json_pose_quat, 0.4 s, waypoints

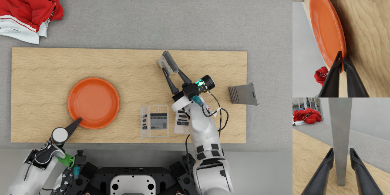R 371 -88 82, 81 58 -8, 58 -82 0, 25. L 206 167 24, 64 -52 -56, -45 34 -83, 4. Camera 287 7 830, 0 -4 -100, 4 -100 4
{"right": {"position": [0.371, -0.088, 0.082], "rotation": [0.204, -0.701, -0.225, -0.645], "gripper": 0.025}, "left": {"position": [0.206, 0.167, 0.024], "rotation": [0.199, -0.388, 0.794, -0.423], "gripper": 0.004}}

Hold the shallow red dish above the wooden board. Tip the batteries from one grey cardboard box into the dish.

{"right": {"position": [0.370, -0.088, 0.081], "rotation": [0.202, -0.702, -0.224, -0.645], "gripper": 0.015}, "left": {"gripper": 0.000}}
